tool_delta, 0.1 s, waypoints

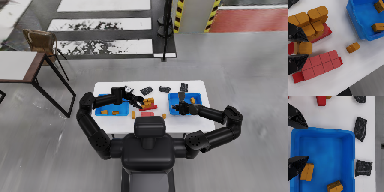R 266 1256 644, 0 86 50, 100 0 1, 59. L -46 1274 664, 49 87 4, -33 22 -92, 25. Camera 1437, -2 86 52, 100 2 0

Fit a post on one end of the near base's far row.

R500500500500500500501 L561503532497518467476
